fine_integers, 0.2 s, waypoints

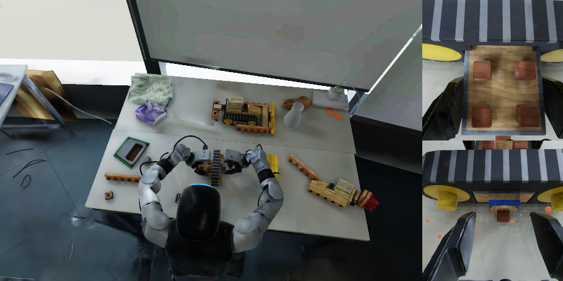R 338 -76 45, -1 70 -71, 100 -1 -2, 50. L 339 11 25, -4 -66 -75, -100 1 4, 63. Camera -153 -39 1107, 51 3 -86, 7 -100 0
33838,-7579,4467,-17749,-17461,-7029,5024,33862,1082,2473,17908,-17796,6393,6326

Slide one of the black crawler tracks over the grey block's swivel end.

35074,-7709,4457,-18156,-17410,-7668,5012,33970,1229,2369,18096,-17769,6385,2274
